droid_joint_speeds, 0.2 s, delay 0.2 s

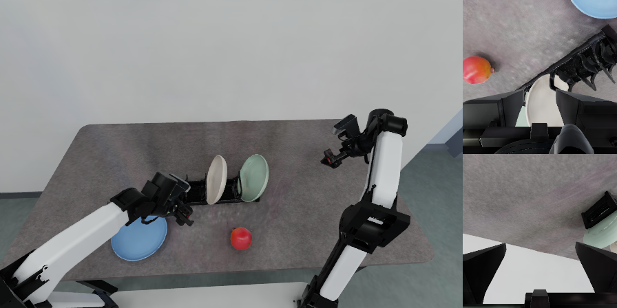R joints -26 115 127 -84 -23 -51, 410 -426 257, 44 23 -87, -47 88 -1, 92. L joints -37 80 66 -45 3 6, 278 81 165, 37 -36 -86, 69 72 0, 43. Camera -71 -45 834, 65 -4 -75, -4 -100 1

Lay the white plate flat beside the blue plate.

[0.00, 0.00, 0.00, 0.00, 0.00, 0.00, 0.00, 0.05, 0.25, 0.18, 0.31, 0.26, -0.28, 0.53]
